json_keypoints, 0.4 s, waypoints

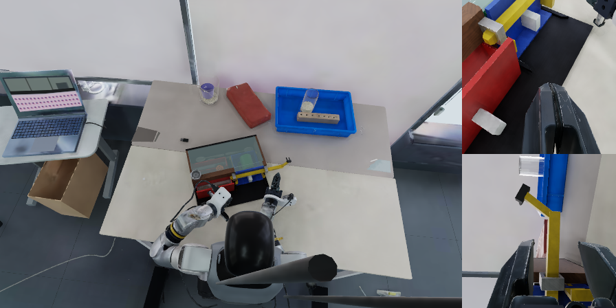R 359 -127 68, 96 -25 -7, -9 -7 -99, 34. L 250 55 86, 61 -55 -57, -67 -74 0, 0. Camera -101 41 1093, 48 2 -88, 7 -100 1
{"right": {"points": [243.4, -96.4, 77.1, 361.7, -124.9, 95.3, 356.7, -128.7, 41.5]}, "left": {"points": [176.7, 121.8, 154.1, 243.0, 48.0, 85.9, 256.5, 62.8, 85.9]}}

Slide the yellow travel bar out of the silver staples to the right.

{"right": {"points": [242.8, -92.7, 77.7, 361.5, -119.2, 95.9, 356.7, -122.9, 42.4]}, "left": {"points": [176.8, 121.9, 154.2, 243.1, 48.1, 86.0, 256.5, 62.8, 86.0]}}
